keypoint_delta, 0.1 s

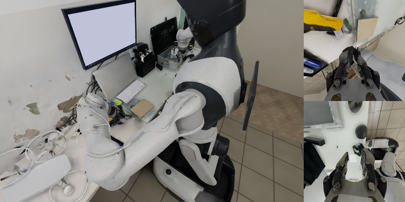R 271 594 1024, 11 98 17, 82 1 -58, 37. L -178 635 471, 38 82 43, 53 -58 62, 0. Camera 747, 1 74 68, 100 -1 0

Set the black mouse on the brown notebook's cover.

R521506529503500504509499497 L500500500500500500500500500
